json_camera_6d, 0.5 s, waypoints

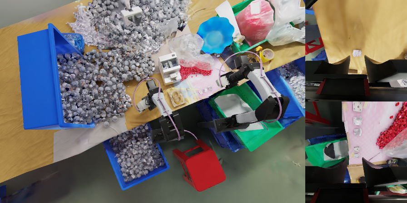R 505 -131 1050, -31 25 92, -39 -91 11, 50. L 10 -3 1097, -21 27 94, -57 -82 11, 50. Camera 1117, 0 -16 -99
{"right": {"position": [0.505, -0.131, 1.050], "rotation": [-0.864, 0.325, -0.384, -0.393, -0.913, 0.113], "gripper": 0.050}, "left": {"position": [0.010, -0.003, 1.097], "rotation": [-0.794, 0.511, -0.330, -0.569, -0.815, 0.105], "gripper": 0.050}}

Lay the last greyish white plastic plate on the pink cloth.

{"right": {"position": [0.505, -0.131, 1.051], "rotation": [-0.868, 0.318, -0.381, -0.386, -0.915, 0.117], "gripper": 0.050}, "left": {"position": [0.011, 0.001, 1.114], "rotation": [-0.801, 0.490, -0.343, -0.564, -0.810, 0.159], "gripper": 0.051}}
